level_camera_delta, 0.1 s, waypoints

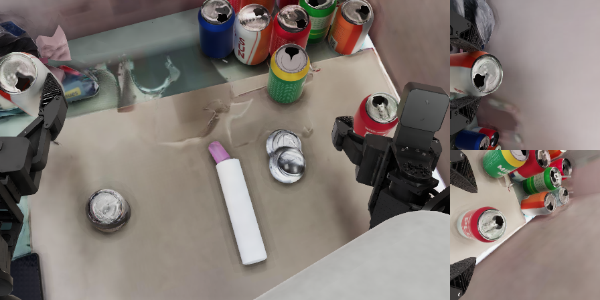R 243 764 326, 17 69 71, 97 -1 -23, 92. L -262 620 330, -1 25 97, 100 0 1, 62. Camera 885, 0 94 35, 100 0 0

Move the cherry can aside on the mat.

R499480493499503501500 L500500500500500500459
